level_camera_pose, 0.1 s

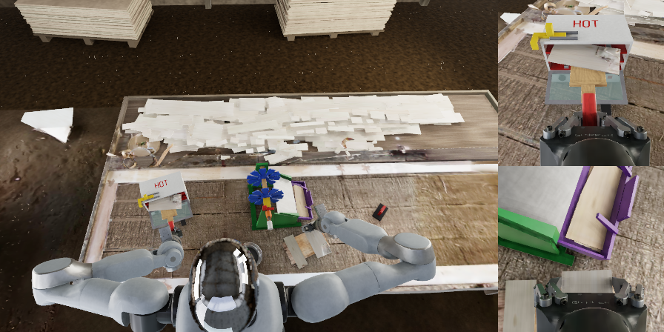R 329 1373 531, -11 94 32, 93 -1 36, 78. L -339 1275 478, -22 75 62, 94 -1 34, 22. Camera 1412, 1 84 55, 100 -2 0
R582843383489594532593499536078 L415819370478575562594499534022

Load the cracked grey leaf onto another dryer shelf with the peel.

R582843383488594532593499536038 L416819368478575562594500534000
